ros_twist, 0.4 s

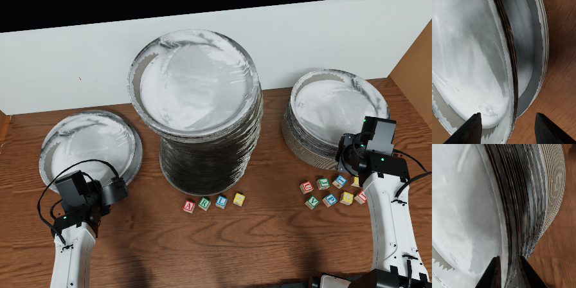R 361 -373 211, 56 -18 -81, -76 26 -59, 13. L 338 364 132, 56 23 -80, -76 -24 -60, 40. Camera 54 11 912, 46 -3 -89, -10 -99 -2

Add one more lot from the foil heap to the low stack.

right_twist: {linear: {x: -0.167, y: 0.058, z: 0.031}, angular: {x: -0.16, y: -0.52, z: 0.00}}
right_gripper: {position: 0.013}
left_twist: {linear: {x: 0.037, y: 0.016, z: -0.055}, angular: {x: 0.00, y: 0.02, z: -0.01}}
left_gripper: {position: 0.040}
